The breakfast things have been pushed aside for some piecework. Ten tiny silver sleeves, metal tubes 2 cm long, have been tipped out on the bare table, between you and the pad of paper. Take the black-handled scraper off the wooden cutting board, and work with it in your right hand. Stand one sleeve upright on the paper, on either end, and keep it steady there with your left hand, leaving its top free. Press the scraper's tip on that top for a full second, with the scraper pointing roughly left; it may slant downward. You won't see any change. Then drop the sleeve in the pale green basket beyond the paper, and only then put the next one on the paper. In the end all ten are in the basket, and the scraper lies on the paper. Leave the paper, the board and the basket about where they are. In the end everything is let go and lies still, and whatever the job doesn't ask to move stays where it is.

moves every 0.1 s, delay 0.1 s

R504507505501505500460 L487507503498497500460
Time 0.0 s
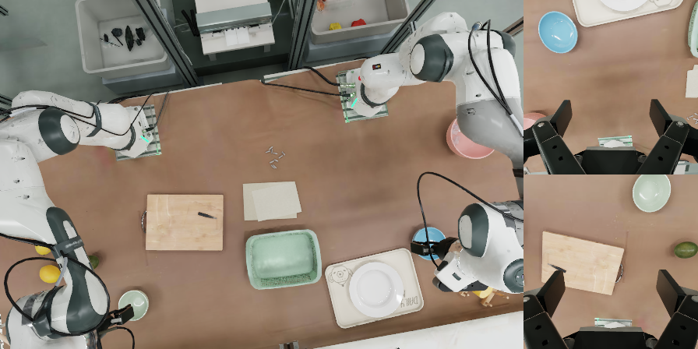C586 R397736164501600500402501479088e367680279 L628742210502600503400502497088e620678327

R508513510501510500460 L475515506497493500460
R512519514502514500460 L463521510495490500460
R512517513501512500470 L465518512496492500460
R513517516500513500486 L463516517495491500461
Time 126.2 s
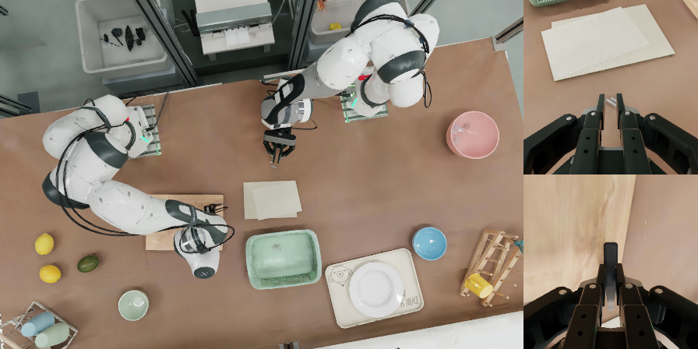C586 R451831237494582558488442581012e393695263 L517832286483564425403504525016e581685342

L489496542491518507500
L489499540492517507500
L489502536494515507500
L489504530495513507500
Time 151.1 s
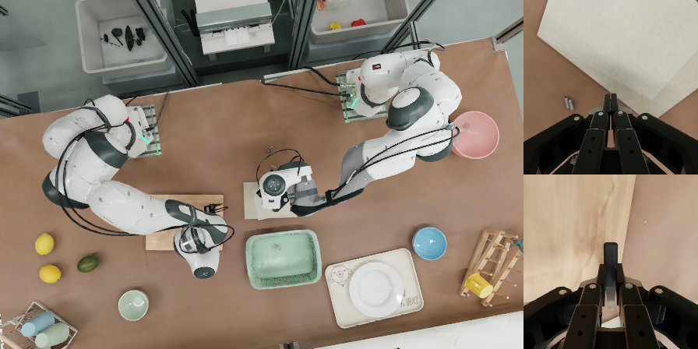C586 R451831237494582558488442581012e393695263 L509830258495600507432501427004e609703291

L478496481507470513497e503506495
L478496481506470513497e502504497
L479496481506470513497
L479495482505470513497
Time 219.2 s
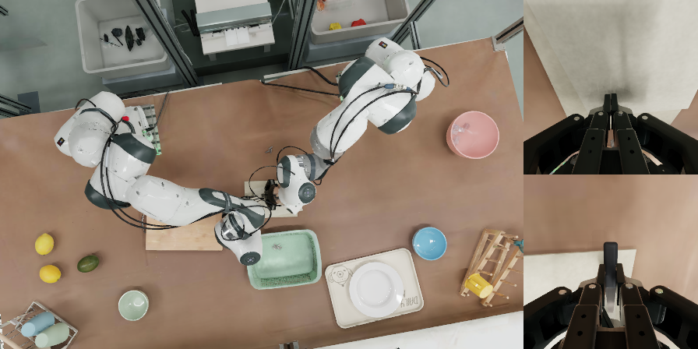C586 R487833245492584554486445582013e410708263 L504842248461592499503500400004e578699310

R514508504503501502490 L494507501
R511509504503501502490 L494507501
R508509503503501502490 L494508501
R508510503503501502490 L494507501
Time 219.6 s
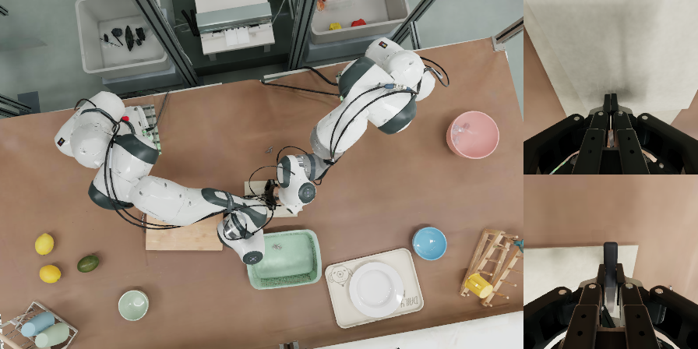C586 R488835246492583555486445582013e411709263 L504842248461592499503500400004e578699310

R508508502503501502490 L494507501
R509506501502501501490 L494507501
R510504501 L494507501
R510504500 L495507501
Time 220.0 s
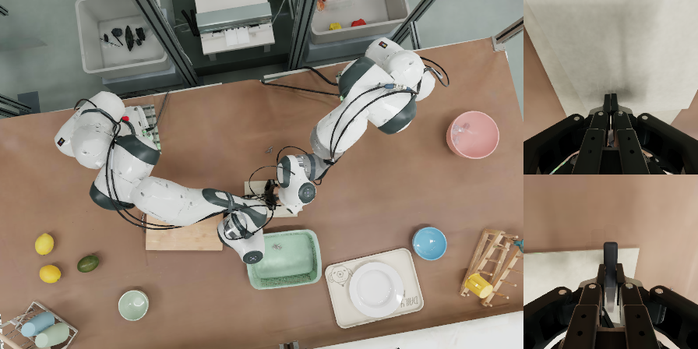C586 R487836246491583555486444582013e411710262 L504842248461592499503500400004e578699310

R510503500 L494507501
R510504500 L495508501
R509503501 L495508501
R507502501 L495507501
R504501501 L494507501
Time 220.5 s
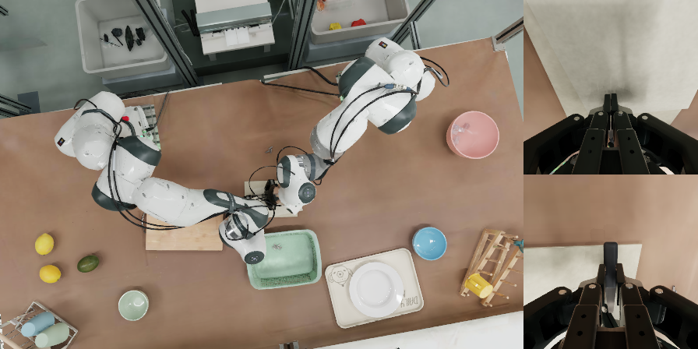C586 R489837246491583556487444581013e412712262 L504842248461592499503500400004e578699310

L495507501
L495507501
R499498501 L494507501
R499498501 L495507501
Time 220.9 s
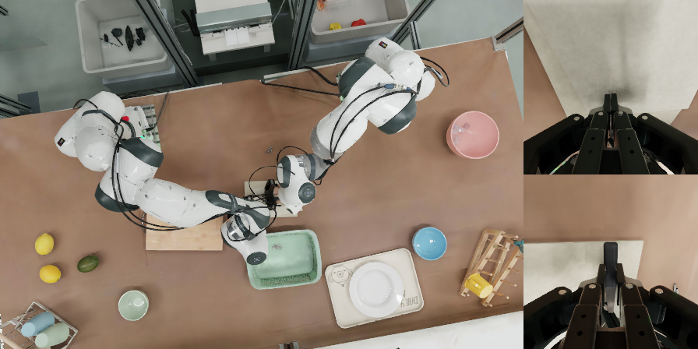C586 R490837246491582556487443581013e413713261 L504842248461592499503500400004e578699310

R498498501 L494507501
R498498501 L495507501
R498498501 L495507501
R498498501 L495507502
R498498501 L495507502
R498498501 L495507502
R498498501 L495508502
R498498501 L495508502
R498499501 L495507502
R498499501 L495507502
R498500501 L495507502
R498500501 L495507502
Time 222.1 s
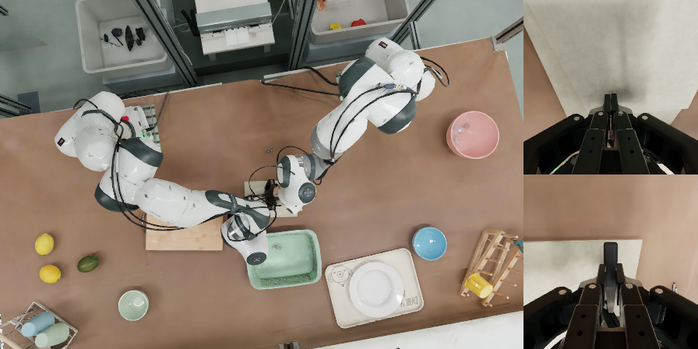C586 R490837246491582556487443581013e413713261 L504842248461592498503500400004e578699310

R499502500 L495508502
R501504500 L495507502
R503505499 L495507502
R504507498 L495507502
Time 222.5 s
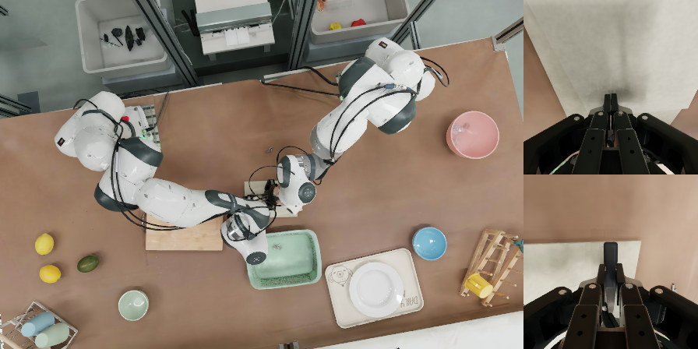C586 R490837247491582557487443581013e413713261 L504842248461592498503500400004e578699310

R504507498 L495507502
R504507498 L495507502
R503507498 L495507502
R501507498 L495507502
R501507498 L495507502
R502507497 L495507502
R502506497 L495507502
R502505497 L495507502
R503504496 L495507502
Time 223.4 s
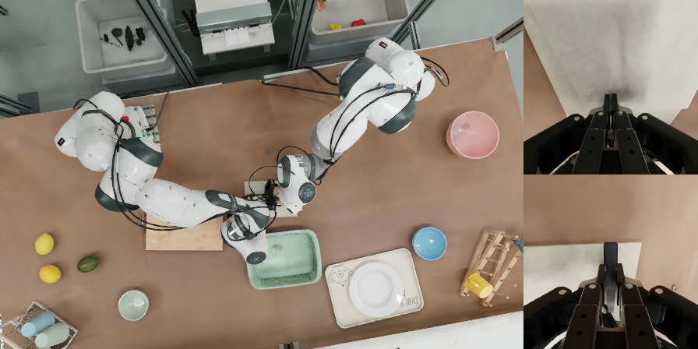C586 R490838247491582557487442581013e413713261 L504842248461592498503500400004e578699310

R503504496 L495507502
R503504496 L495507502
R503504496 L495507502
R503503496 L495507502
R503503496 L495507502
R503503497 L495507502
R503503497 L495507502
R503503497 L495507502
R503503497 L495507502
R503503497 L495507502
R502503497 L495507502
R502503497 L495507502
R502503497 L495507502
R498495496 L494503501
R493487495 L493499500
R478484492 L496489500499506501497
R464482490 L500480500497510502497
R460482493 L501477500497511502497
R451481498 L505468491496515502497
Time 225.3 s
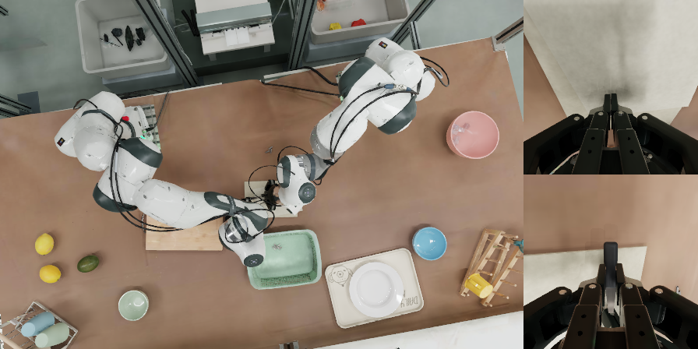C586 R485837242491583556488444582013e411711261 L504842247461592498499497400004e579698310

R447481502501499500490 L509461484495518503497
R448482504 L510459482496519503497
R445482504 L512459475495520503497
R443482504 L512461470495521503497
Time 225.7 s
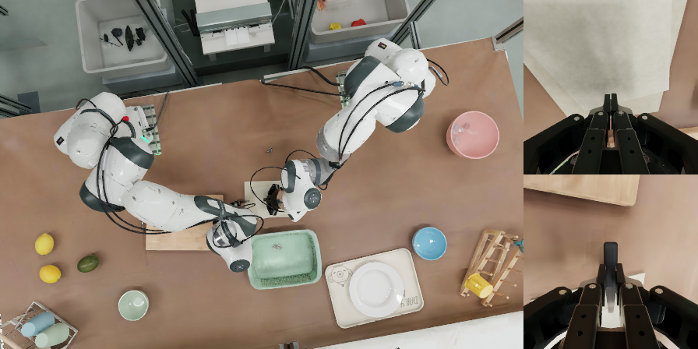C586 R474836239491582556489443582013e406706261 L507835241458591498484491402004e583696310

R446483504 L509466471495520503497
R444483504501498500490 L509467468495520503497
R443483504 L509468467494521503497
R446484505 L508470469495520503497
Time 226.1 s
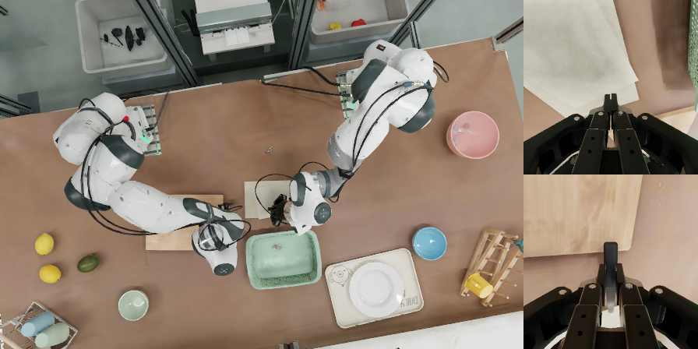C586 R461835237491582557489442581013e401701262 L511827230456590500467484407004e587695308

R459485507 L508470467494520503497
R472486509499497500490 L509471464494521502497
R482488510499496501490 L507474466494520502497
R486489511499496501490 L507479462494520502497
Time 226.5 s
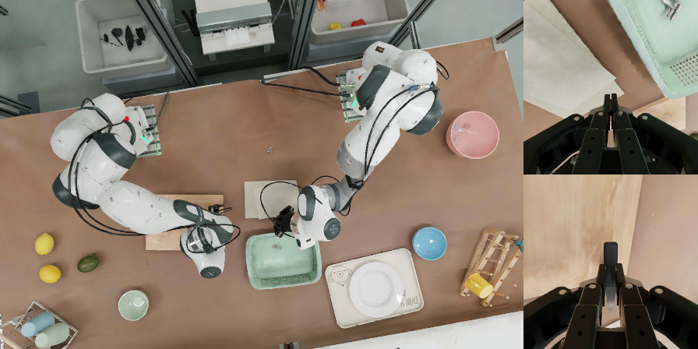C586 R454833236492582557490442581013e397698263 L515820220453588502452476415004e591696305

R487490510500496501490 L506484458494521502497
R487490510500496501490 L505489460494519502497
R488490509499497501490 L504493456494519502497
R490491507 L504497454494520502497
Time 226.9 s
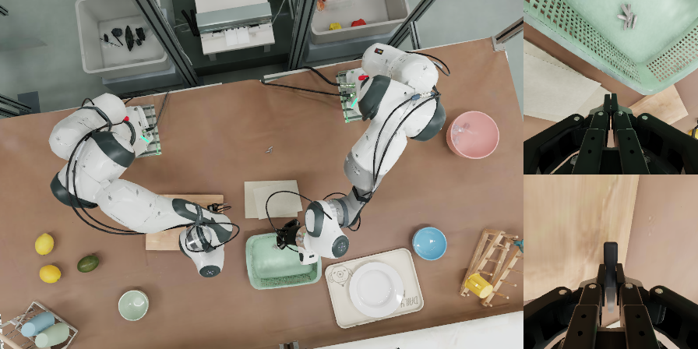C586 R452833238491582557489442581013e397697264 L517817210451587503441470425004e592698301

R494494504 L502498456494519502497
R497497501 L502505455493521502497
L502513455492522503497
R501503497 L500513463494519502497
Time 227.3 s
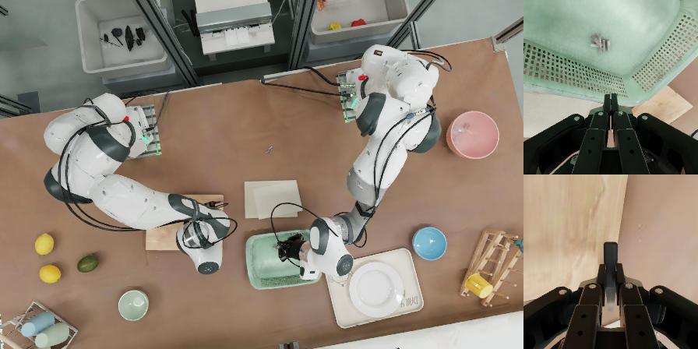C586 R450830240490582556487443581013e395694266 L519818198450586506430463439004e593706293

R501504497 L499522469494518503497
R502504497 L497528474494519503497
R502504498 L497524480495516503497
R503504499 L497513486485531504497
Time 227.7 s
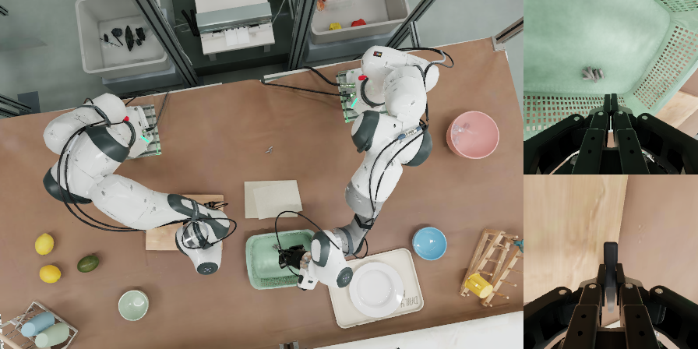C586 R450830239490582556488443581013e395694266 L520827190448585508422457454004e593717285

R503504499 L498501490475546505497
R503503499 L498490494467558507514
R502502498 L499486495463563507510
R502500498 L500486496462564507510
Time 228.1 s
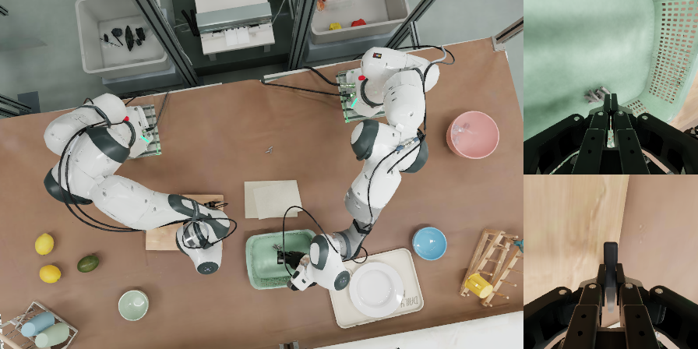C586 R450831240490582556488443581013e395695266 L519832188448585510417447514016e595723281

R502499497 L501488495461565507500
R502499498 L500491495460565508500
R502499498 L500492495460565508500
L497480502471551509500
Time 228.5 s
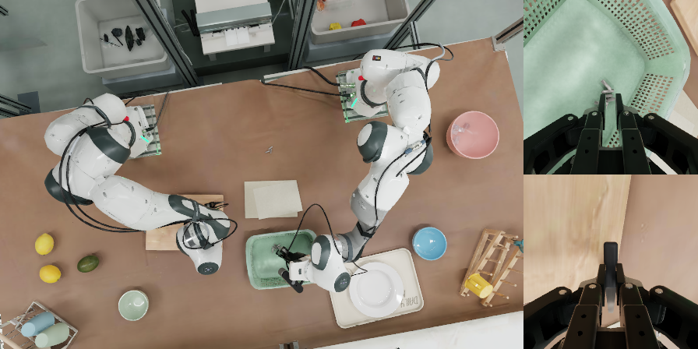C586 R451831239490582556488443581013e395695265 L519830188448585511455461580014e599724280

L493467509483538509500
L494463511491525507500
R499499501 L494458519496523507500
R499499501 L495456525497525508500
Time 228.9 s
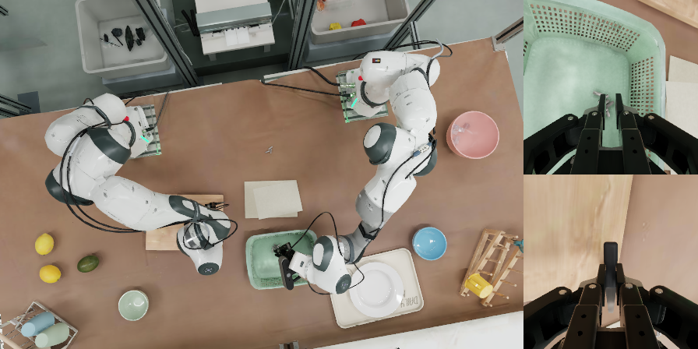C586 R451831239490582556488443581013e395695265 L516825191443581516486471595014e603723279

R499499501 L497460533498527509500
R499499501 L499465537498528510500
R499499501 L501474541499528510500
L501479544499528510500
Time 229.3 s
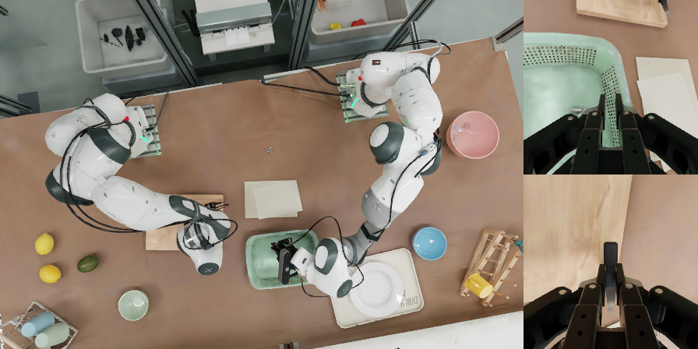C586 R451831239490582556488443581013e395695265 L513817199441575529511472595014e606722279

L502485546500527510500
L501489548500527510500
L503493550501527510500
L504495551501527511500
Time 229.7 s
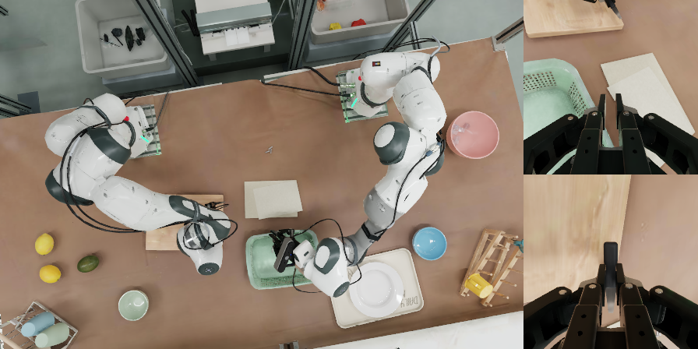C586 R451831239490582556488443581013e395695265 L511814213442568545538474589014e608722278

L506495538501520508500
L508497537501519507500
L509499540502520507500
L510498537501518506500
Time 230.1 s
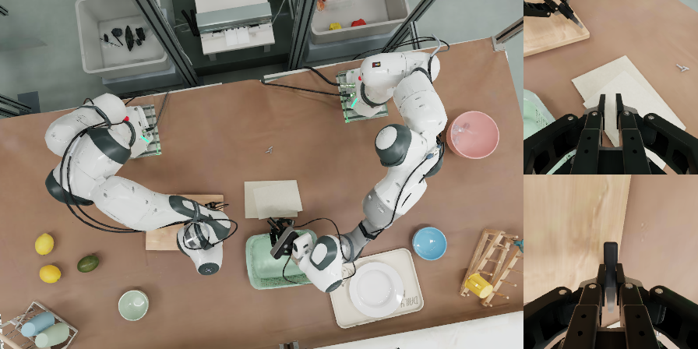C586 R451831239490582556488443581013e395695265 L511815227447561559560478577014e609725277

L509499540502519507500
L510500544502520507500
L510500541501519507500
L510502543501519506500
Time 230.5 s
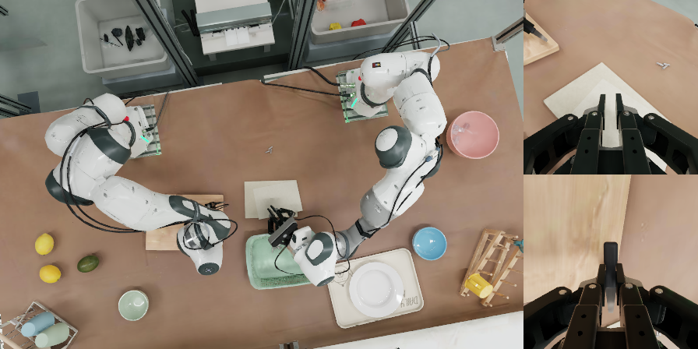C586 R451831239490582556488443581013e395695265 L511818239453555569574481565014e609726276

L510502544501520506500
L511502544500520506500
L510504545500520505500
L510506546499520504500
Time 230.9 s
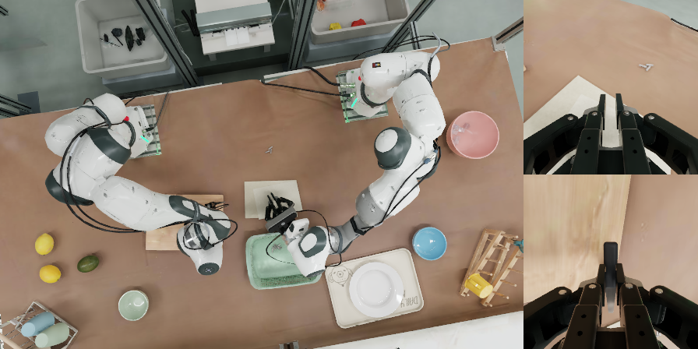C586 R451831239490582556488443581013e395695265 L511821251462551577585486551014e608728276

L509507547498521504500
L509508548497521504500
L508508548497521504500
L509508547497521503500
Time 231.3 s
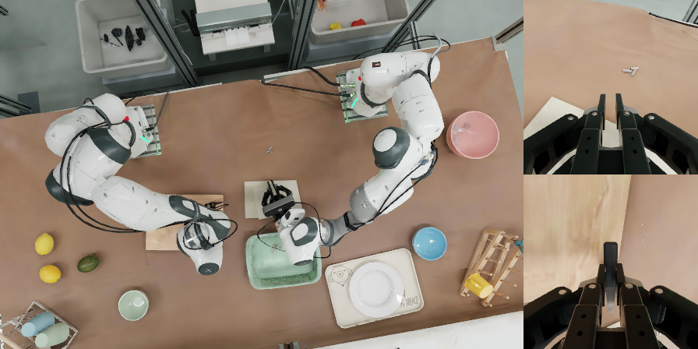C586 R451831239490582556488443581013e395695265 L511825266474549583593491535014e607729276

L509504533497516502500
L509505532497516502500
L509507533497517503500
L509509538497519504500
